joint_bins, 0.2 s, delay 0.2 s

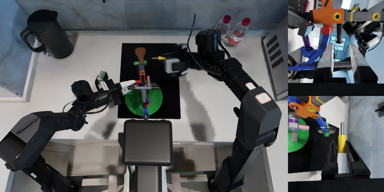R joints 19 101 -102 27 31 -81, 438 -104 297, 42 75 -51, 74 4 67, 13. L joints -33 96 -43 -56 -35 -88, 347 22 264, 36 -93 -5, 20 3 98, 24. Camera 74 -20 929, 32 0 -95, -4 -100 -1

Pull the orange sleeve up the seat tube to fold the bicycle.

129 127 129 128 127 128 0 128 128 128 128 128 128 58
